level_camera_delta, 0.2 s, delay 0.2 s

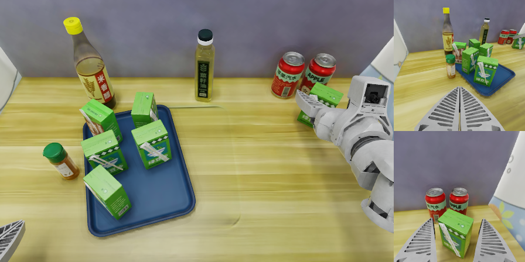R 292 474 428, 12 47 87, 99 0 -14, 108. L -292 460 128, 29 53 80, 94 0 -34, 0. Camera 556, 0 82 58, 100 0 0

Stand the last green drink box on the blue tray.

R498510507498499501501 L500500500500500500500
